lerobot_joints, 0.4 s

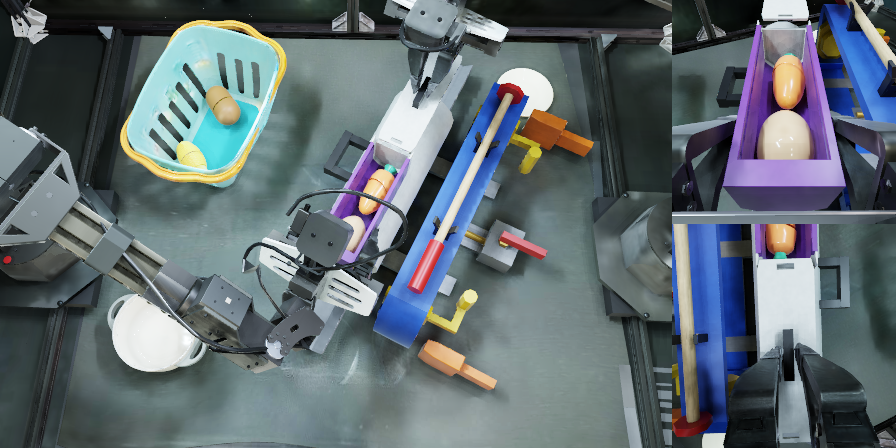R joints -37 13 -7 28 89 -103, 173 -91 201, -44 21 -87, 45 90 -1, 9. L joints -26 25 10 70 78 -121, -12 4 154, 81 -41 -42, -45 -89 0, 58. Camera -280 9 855, 36 2 -93, 2 -100 -1
{"right_j1.pos": -36.6, "right_j2.pos": 13.3, "right_j3.pos": -6.9, "right_j4.pos": 27.7, "right_j5.pos": 89.0, "right_j6.pos": -102.8, "right_grip.pos": 13, "left_j1.pos": -26.0, "left_j2.pos": 24.6, "left_j3.pos": 10.2, "left_j4.pos": 69.7, "left_j5.pos": 77.6, "left_j6.pos": -121.5, "left_grip.pos": 83}

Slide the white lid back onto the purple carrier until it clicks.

{"right_j1.pos": -35.7, "right_j2.pos": 13.3, "right_j3.pos": -5.3, "right_j4.pos": 27.8, "right_j5.pos": 87.1, "right_j6.pos": -102.8, "right_grip.pos": 0, "left_j1.pos": -26.0, "left_j2.pos": 24.6, "left_j3.pos": 10.2, "left_j4.pos": 69.7, "left_j5.pos": 77.6, "left_j6.pos": -121.5, "left_grip.pos": 24}
